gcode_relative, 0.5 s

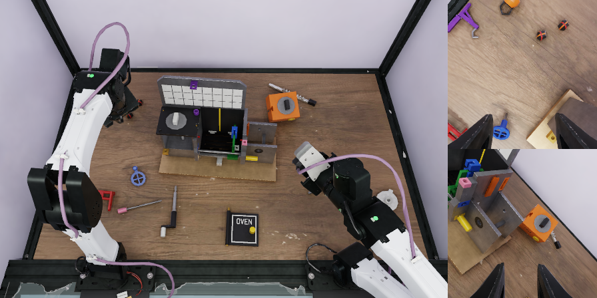R 250 -186 230, 86 33 -39, 50 -67 54, 23. L 391 312 222, 40 21 -89, 61 -79 9, 48. Camera -178 25 979, 51 -1 -86, 0 -100 1

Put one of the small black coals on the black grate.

T1 G91 G1 X-10.0 Y-32.5 Z29.0 A13.2 B5.5 C2.4 S22.3
T2 G91 G1 X114.1 Y4.3 Z-75.6 A-0.1 B-0.2 C-0.3 S48.3
